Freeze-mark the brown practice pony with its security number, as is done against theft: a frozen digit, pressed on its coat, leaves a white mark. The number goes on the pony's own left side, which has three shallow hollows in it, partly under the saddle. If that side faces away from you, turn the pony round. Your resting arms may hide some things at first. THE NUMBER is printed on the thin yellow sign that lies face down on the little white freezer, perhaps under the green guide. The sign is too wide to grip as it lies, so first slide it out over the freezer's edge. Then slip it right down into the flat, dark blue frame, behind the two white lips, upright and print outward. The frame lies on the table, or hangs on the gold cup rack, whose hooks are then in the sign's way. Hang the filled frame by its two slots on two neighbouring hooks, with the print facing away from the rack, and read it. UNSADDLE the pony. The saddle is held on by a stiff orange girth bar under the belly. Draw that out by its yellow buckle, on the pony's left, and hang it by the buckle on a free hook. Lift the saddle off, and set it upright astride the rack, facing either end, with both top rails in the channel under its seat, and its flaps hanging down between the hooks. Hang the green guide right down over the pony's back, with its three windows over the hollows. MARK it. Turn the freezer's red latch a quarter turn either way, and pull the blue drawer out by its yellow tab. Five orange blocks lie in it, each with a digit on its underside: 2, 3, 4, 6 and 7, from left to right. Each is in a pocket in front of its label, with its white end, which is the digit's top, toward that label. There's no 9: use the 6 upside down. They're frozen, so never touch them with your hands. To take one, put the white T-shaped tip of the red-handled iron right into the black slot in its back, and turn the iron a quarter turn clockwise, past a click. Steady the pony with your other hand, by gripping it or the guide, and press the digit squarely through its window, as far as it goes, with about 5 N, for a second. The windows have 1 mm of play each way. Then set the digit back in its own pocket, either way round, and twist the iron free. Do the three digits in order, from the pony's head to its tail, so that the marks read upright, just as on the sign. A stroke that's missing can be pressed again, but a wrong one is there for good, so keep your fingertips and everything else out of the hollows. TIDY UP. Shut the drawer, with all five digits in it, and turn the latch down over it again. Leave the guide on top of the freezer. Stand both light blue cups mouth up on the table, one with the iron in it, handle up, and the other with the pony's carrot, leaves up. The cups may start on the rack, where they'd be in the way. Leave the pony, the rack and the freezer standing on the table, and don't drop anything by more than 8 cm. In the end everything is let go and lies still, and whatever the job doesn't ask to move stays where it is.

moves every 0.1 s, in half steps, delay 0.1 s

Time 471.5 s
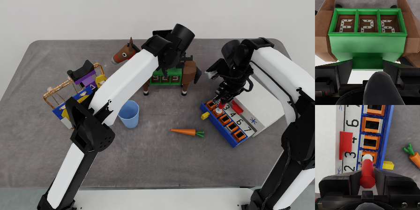C558 R564647344502600502423502437022 L509626377499573568400499499056

R502506500500450498490
R502506500498422498490
R502506502498406498490
R502506500498398498490
R502506500498396498490
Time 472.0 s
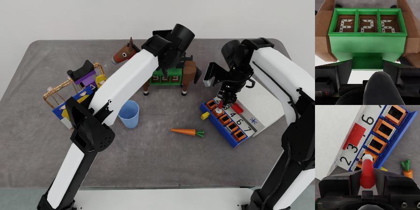C558 R562647344501600502468502405022 L509626377499573568400499499056

R502506500498394498490
R502506500498394500490
R502506500498394500490
R500506500498396500490
R500506500498432500490
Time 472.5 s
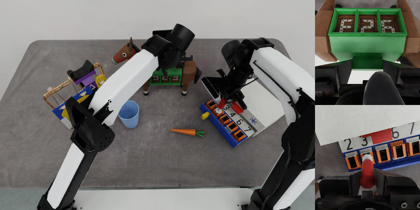C558 R561647343500600502539502408022 L509626377499573568400499499056

R500506500498468500490
R500506500500492500490
R500504500
R500506500
R500506500
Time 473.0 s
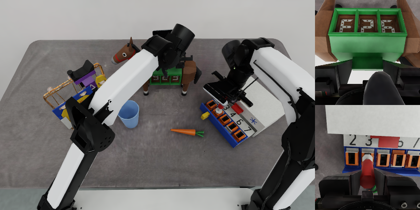C558 R561647342500600502557501418022 L509626377499573568400499499056

R500506500
R500504500
R500504500
R500504500
R500504500 L500500500498500500525
R500504500 L500500500498500500525
L500504498498502500522
